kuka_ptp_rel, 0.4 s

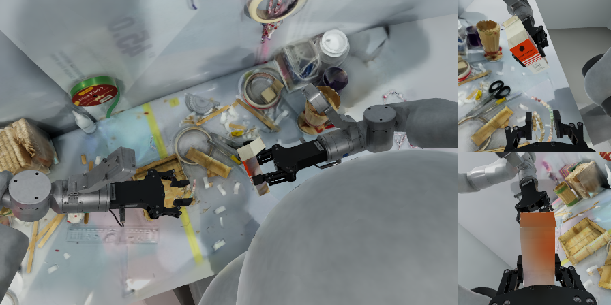R joints 46 63 -104 -102 85 -19 49, 235 -29 163, 1 100 1, 79 -1 -61, 38. L joints -32 71 62 -105 -48 0 -64, 242 122 170, -22 -88 -43, -97 13 23, 30. Camera 118 71 905, 22 -8 -97, -33 -94 0

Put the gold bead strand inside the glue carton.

R: GRIP(0.0)
L: PTP_REL {A1 5.15, A2 -5.77, A3 -2.24, A4 4.15, A5 -22.67, A6 -0.33, A7 3.32}
L: GRIP(0.0)
